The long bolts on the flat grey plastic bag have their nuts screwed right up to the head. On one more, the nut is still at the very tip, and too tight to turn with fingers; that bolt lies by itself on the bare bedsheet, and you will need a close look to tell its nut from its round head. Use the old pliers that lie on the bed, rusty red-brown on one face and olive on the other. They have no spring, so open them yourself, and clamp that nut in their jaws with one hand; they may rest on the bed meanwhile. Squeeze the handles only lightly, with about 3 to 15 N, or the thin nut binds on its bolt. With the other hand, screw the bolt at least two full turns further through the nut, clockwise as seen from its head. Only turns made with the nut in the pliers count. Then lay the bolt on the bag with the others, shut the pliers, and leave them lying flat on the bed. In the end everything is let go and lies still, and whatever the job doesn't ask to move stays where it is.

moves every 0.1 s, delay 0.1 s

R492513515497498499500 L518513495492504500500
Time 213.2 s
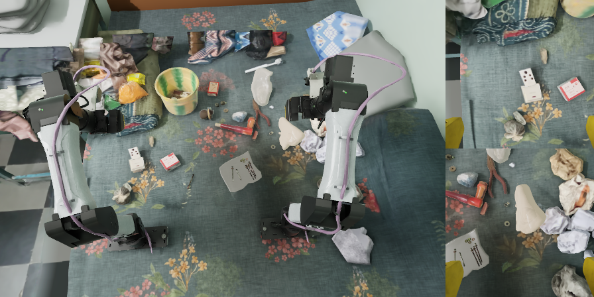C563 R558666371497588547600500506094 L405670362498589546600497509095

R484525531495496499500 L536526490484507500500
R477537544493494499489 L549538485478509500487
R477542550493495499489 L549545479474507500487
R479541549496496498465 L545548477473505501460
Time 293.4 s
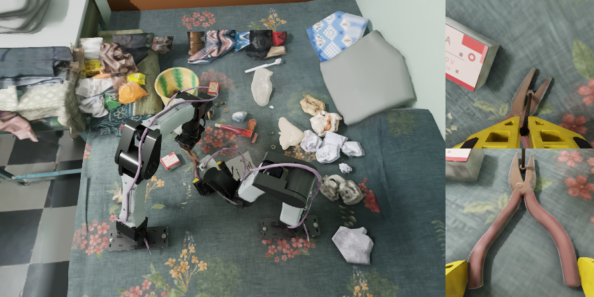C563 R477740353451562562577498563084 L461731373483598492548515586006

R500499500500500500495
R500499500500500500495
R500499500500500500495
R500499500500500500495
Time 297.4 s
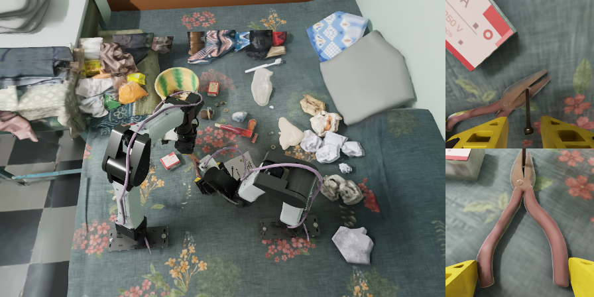C563 R477740353451562561577497564070 L462731373498600499507501600025

hold
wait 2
L500501502
L500501502500500501483
L500501502500500501483
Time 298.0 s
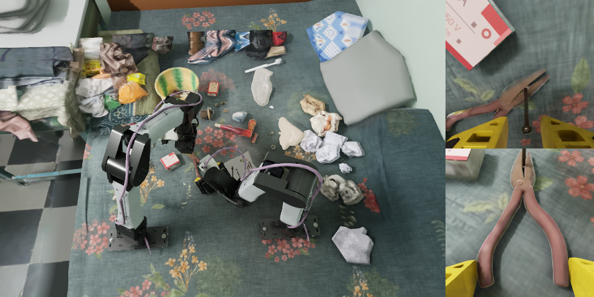C563 R477740353451562561577497564070 L462731373498600499507501600017

L500501501500500501491
hold
hold
hold
L500501500499500501492
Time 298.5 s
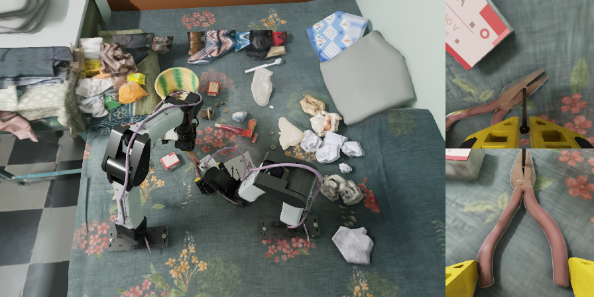C563 R477740353451562561577497564070 L462731374498600500506501600007

L500501500499500501492
L500501500499500501494
L499502499499500501494
L499502499499500501494
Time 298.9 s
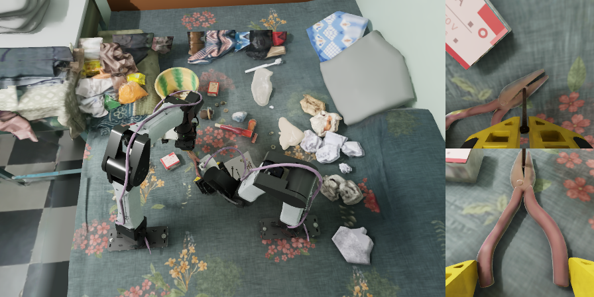C563 R477740354451562562577497564070 L462730374498600500506500600006

R500501498 L499502499499523501494
R500501498 L499503499499546501494
L500503499499566500494
L500503500499576500494
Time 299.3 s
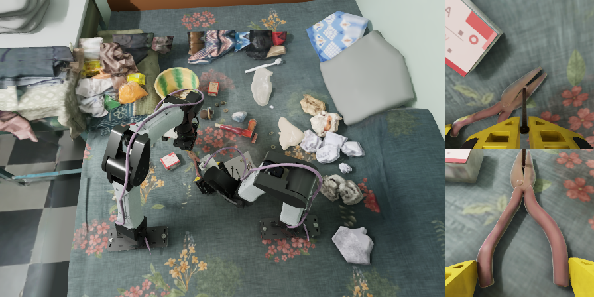C563 R477740354451562562577497564070 L462730374498600500527500596006

L500503500499581500494
L500503500499583500494
L501503500499585500494
L501503500499586499494
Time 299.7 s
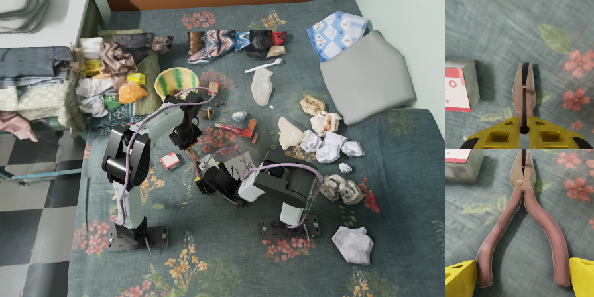C563 R477740354451562562577497564072 L461730373499600500589501545006

L502502500499586499494
L502502500499587499494
L503502500499586499494
L503503499499586499494
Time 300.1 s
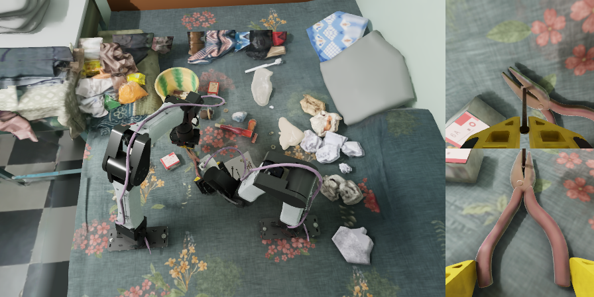C563 R477740354451562562577497564072 L460730374499600500594501467006

L503503499499586499494
L503503499499586499494
L503502499499586499494
L503503498499586499494
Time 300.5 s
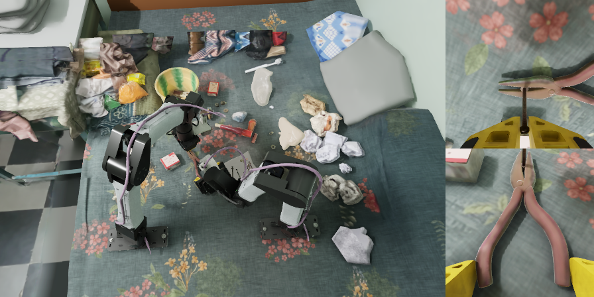C563 R477740354451562562577497564072 L460730374500600499552500414006

L503503498499570499494
L502503498499553499494
L502503498500533499494
L502503498500520499494
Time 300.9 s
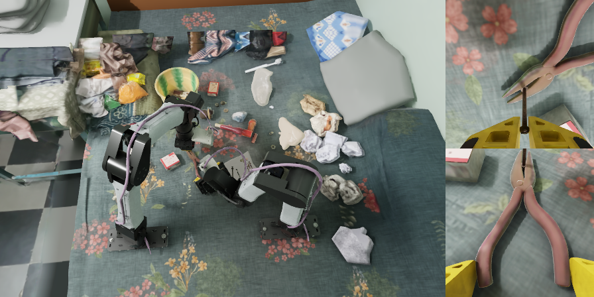C563 R477740354451562561577497564072 L460730375499600498492498400006

L502503498500512499520
L502503498500507499520
L502503498500505499516
L503503498499504499500
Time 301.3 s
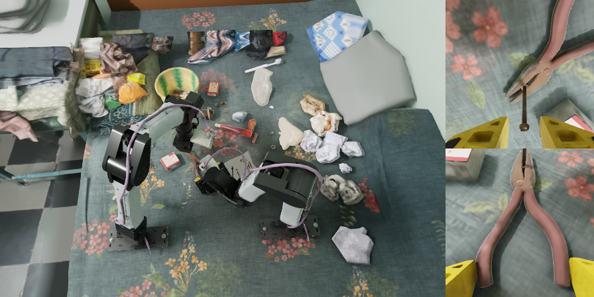C563 R477740353451562561577497564071 L460730375499600498481498402024

L503503498499503499500
L503502498
L502503498500478499500
L502502499500454498500
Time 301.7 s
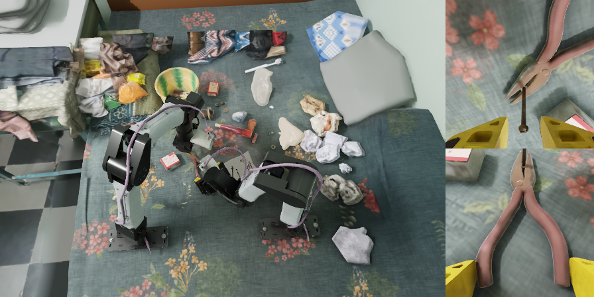C563 R477740353451562561577497564071 L460731375499600498481498402025

L502501500500434498500
L502499502501424498500
L502499503501419499500
L501499503501417499500
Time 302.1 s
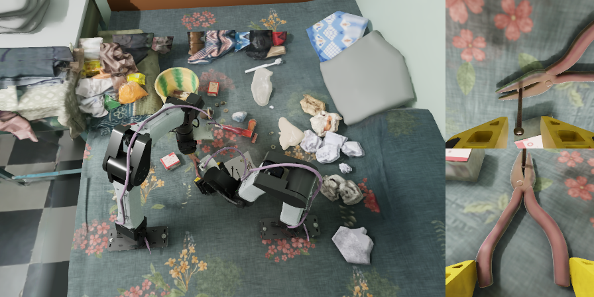C563 R477740353451562561577497564071 L460731373499600498542499409025

L501499504501415499500
L501499504501414499500
L501499504501414499500
L500499504501414500500
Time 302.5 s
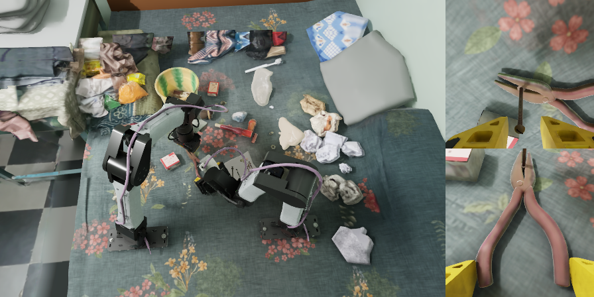C563 R477740353451562561577497564071 L461731373500600499594500466025

L499499504501414500500
L499499504501414500500
L498499504501413500500
L498499504501413501500
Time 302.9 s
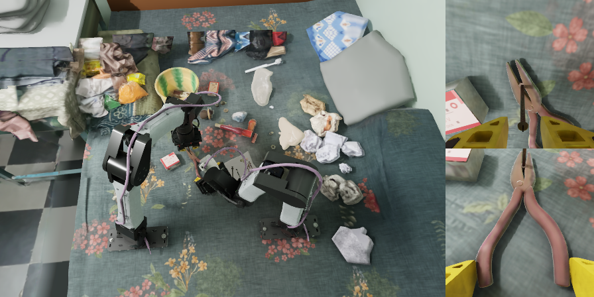C563 R477740354451562562577497564071 L462731372500600499594501534025

L497499504501413501500
L496499503501413501500
L496499503501430501500
L496499502501447501500
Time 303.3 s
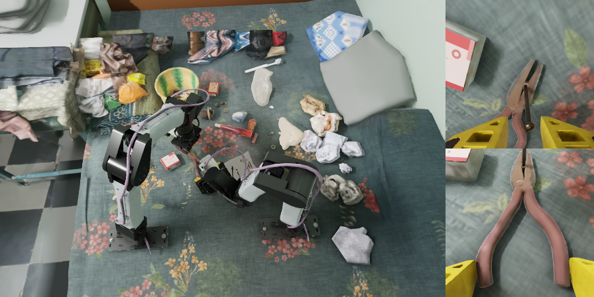C563 R477740354451562562577497564071 L463731373499600499535502594025

L496498503501467501500
L496498502501480501500
L496498502501488501500
L496498502501492501500
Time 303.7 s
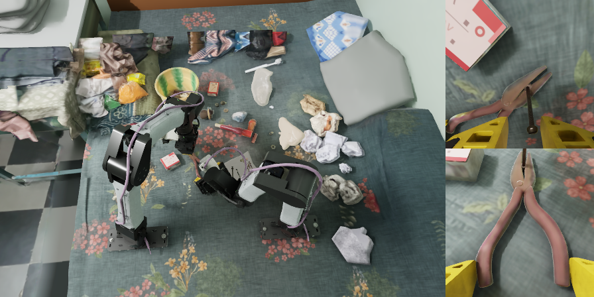C563 R477740354451562562577497564071 L463731373499600499512502599025

L496498502501494501500
L496498502501495501500
L496498502501497501500
L496498502
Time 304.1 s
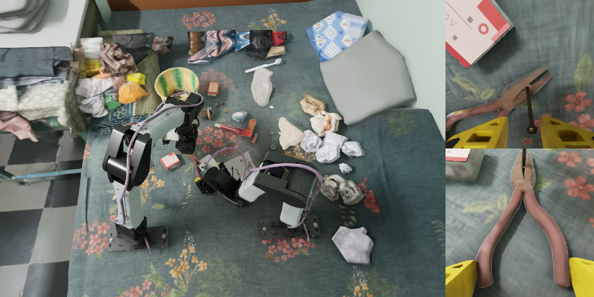C563 R477740354451562562577497564071 L463731373499600499508502600025

L496498502
L497498501
L498498501
hold
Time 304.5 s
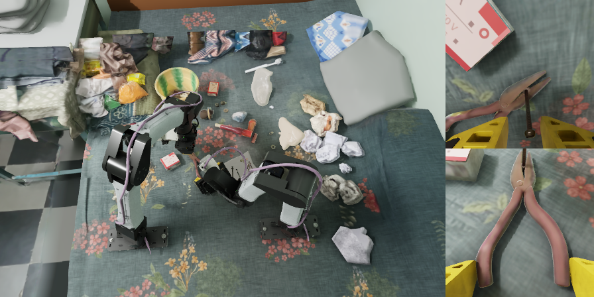C563 R477740354451562562577497564071 L462731373498600499506501600025

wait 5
L501498501498500501500
L501497503496500502500
L501497503496500502500
L501501503497500502500
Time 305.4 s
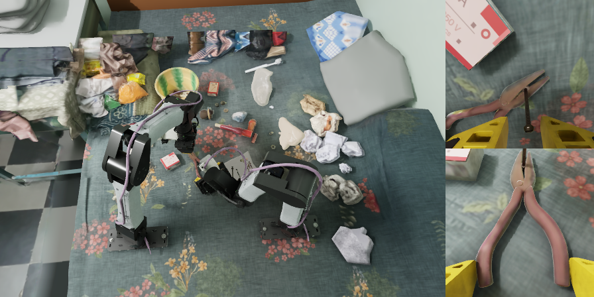C563 R477740354451562562577497564071 L462729374498600499506501600025

L499509498495500502500
L499511497495500502500
L499511498495500502483
L500511499496500502483
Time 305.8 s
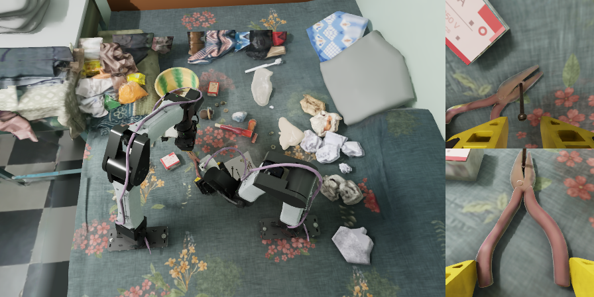C563 R477740354451562562577497564071 L462728374498600499506501600017

L500509499497500501491
L501504500
L500503500
L501503500
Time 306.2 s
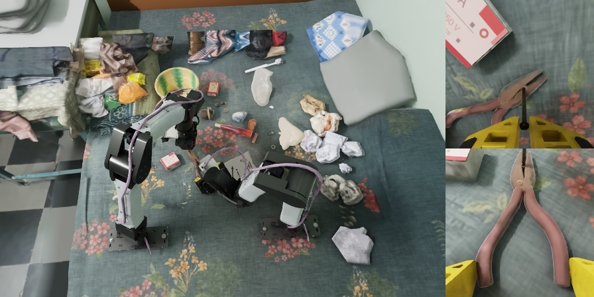C563 R477740354451562562577497564071 L462730374497600497506503600007

L500503500499500500492
L500503500499500500492
L500503500499500500494
L500503500500500500494
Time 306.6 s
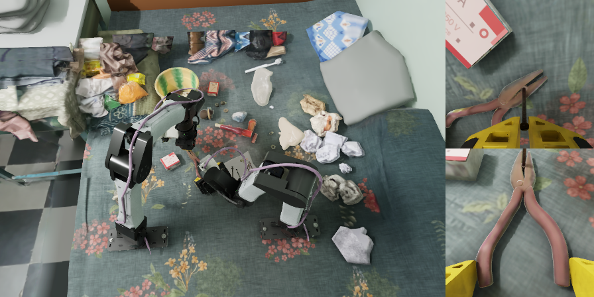C563 R477740354451562562577497564071 L462730374496600496506504600006

L500502500500500500494
L500503500500523499494
L500503500500546498494
L500503500501565497494
L500504500501575497494
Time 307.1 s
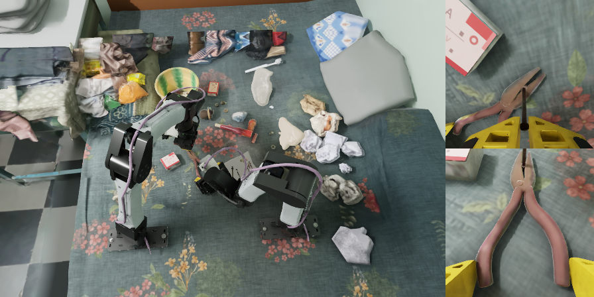C563 R477740354451562562577497564071 L462730374497600497528504596006

L500503499502580497494
L500504499502582497494
L501504499502583498494
L501504499502585498494
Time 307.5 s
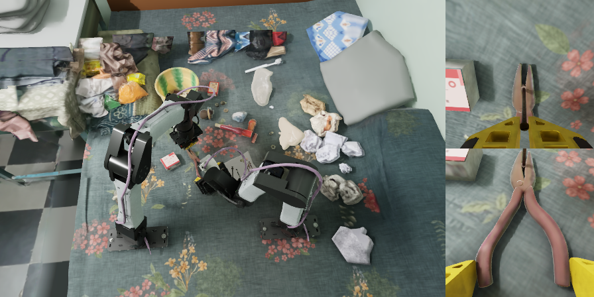C563 R478740354452562562577497563072 L462730374499600499590502544006

L501504498501585499494
L501504498501586499494
L501504498501586499494
L502504498501586499494
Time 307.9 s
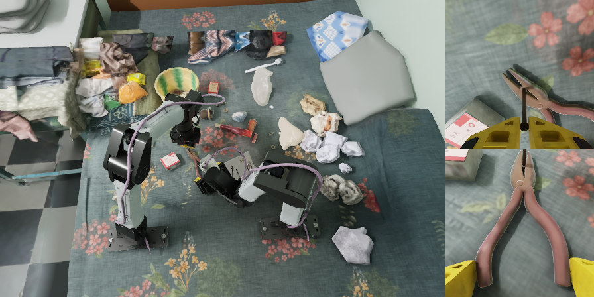C563 R478740354452562562577497563072 L461730374500600499597499476006

L502504497501586500494
L502504497501585500494
L502504497501586500494
L501504497501586500494
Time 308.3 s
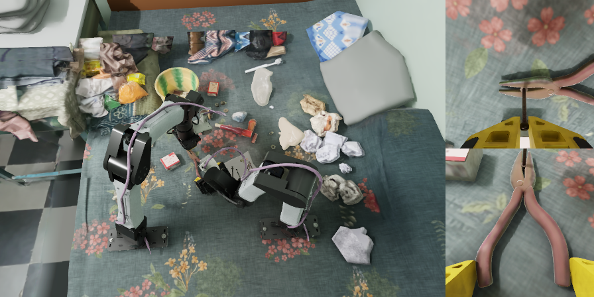C563 R477740354452562562577497563072 L461730375501600498551498414006

L501504497501569500494
L501504497501552500494
L502504497501532500494
L502504497501520500494
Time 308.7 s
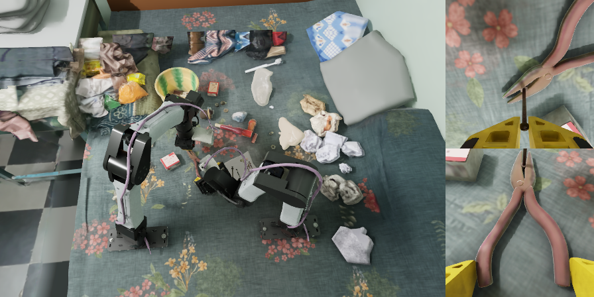C563 R477740354451562562577497564072 L461730375501600497491497400006

L502504497501511500494
L502504497501507500494
L502504497501505500494
L502504497501503500494
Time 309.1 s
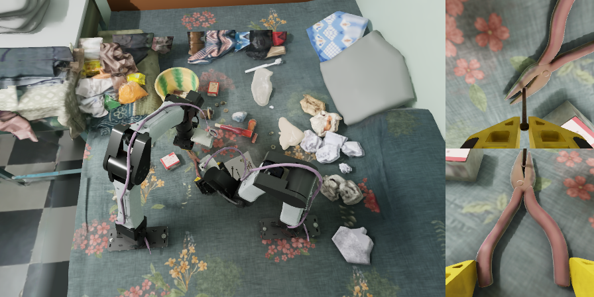C563 R477740354451562562577497564071 L461730375501600497481497402006

L502504497
L502504497
R500500500500500501515 L502503497501502500507
R499500500500500501515 L502503497
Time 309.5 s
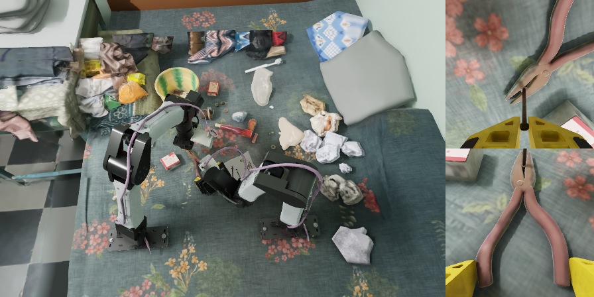C563 R477740354451562562577497564074 L461730375501600497480497402006

R500500500500500500509 L501502497
L502501497
L502500497
L502499497
L501498497
L502496497
L502494497
L502492497
L502489497
L502486497
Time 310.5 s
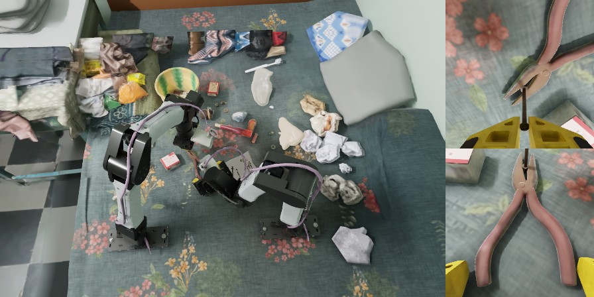C563 R477740354451562562577498564085 L461730375501600497480497402006

L502485497
L502484498
R501501500500500500495 L504484499502502499500
R501501500500500500495 L504484500502502499500
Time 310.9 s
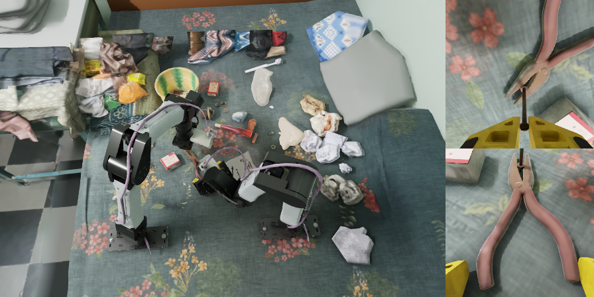C563 R477740354451562562577498564084 L460729375498600496480496402006

R501501500500500500494 L505485500502502498500
R500501500500500500494 L505486500502502498500
R500501500500500500494 L506487500502502498500
R500501500500500500494 L506487500503502498500
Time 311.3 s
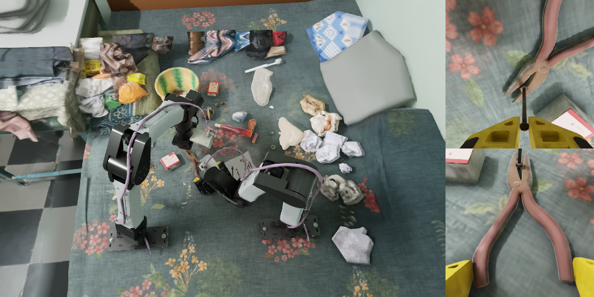C563 R477740354451562562577498564075 L459729375498600496480495402006

R500501500500500500494 L505488501503501498500
R500501500500500500494 L504490500502501498500
R500501500500500500494 L504490501503501498500
R500501500500500500494 L503491501503501498500
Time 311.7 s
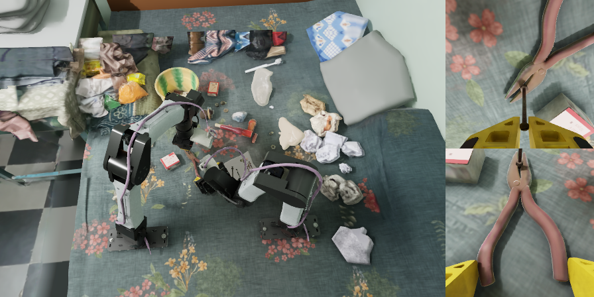C563 R477740354451561562577498564068 L460728375498600496479495402006

R501501500500500500495 L503493501
L502497501
hold
L500502500
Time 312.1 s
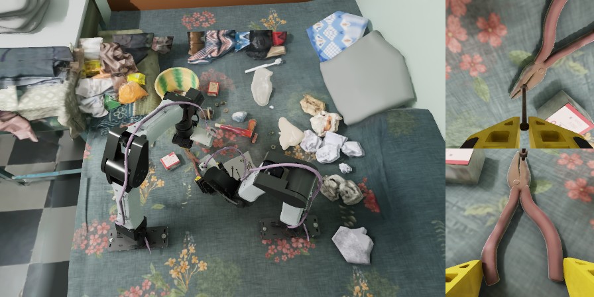C563 R477740354451561562577498564063 L461725375499600498478498402006

L500502500
R501501499500500499495 L500502501
R501501499500500499495 L500502501
R501501499500500499494
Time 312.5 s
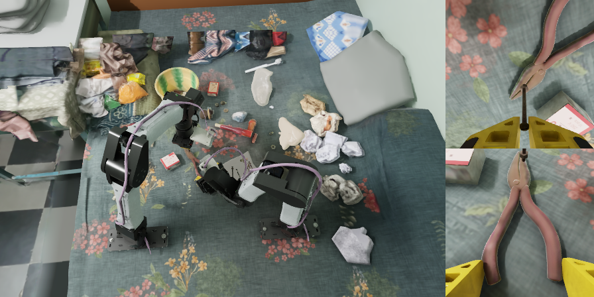C563 R477740354450561562577498564060 L461725375500600498478498402006

hold
hold
hold
R501501500500500499507
hold
